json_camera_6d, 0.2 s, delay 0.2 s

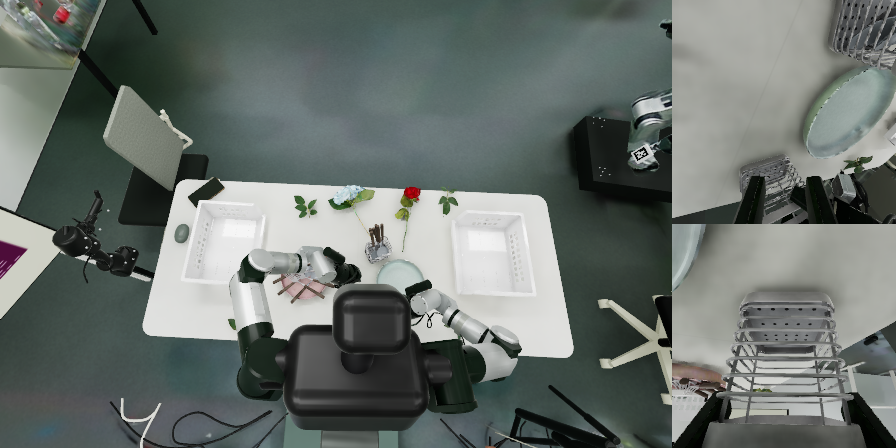R 172 371 1299, -62 43 66, 26 90 -34, 78. L 73 233 1312, 52 39 76, 80 -52 -28, 27. Camera 1434, 0 -35 -94
{"right": {"position": [0.172, 0.371, 1.299], "rotation": [0.741, 0.033, 0.671, 0.264, 0.904, -0.336], "gripper": 0.078}, "left": {"position": [0.073, 0.233, 1.312], "rotation": [-0.289, -0.757, 0.586, 0.804, -0.524, -0.280], "gripper": 0.027}}

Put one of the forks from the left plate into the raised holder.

{"right": {"position": [0.171, 0.370, 1.299], "rotation": [0.740, 0.030, 0.672, 0.263, 0.906, -0.330], "gripper": 0.036}, "left": {"position": [0.037, 0.259, 1.290], "rotation": [0.340, -0.867, 0.364, 0.859, 0.130, -0.495], "gripper": 0.026}}
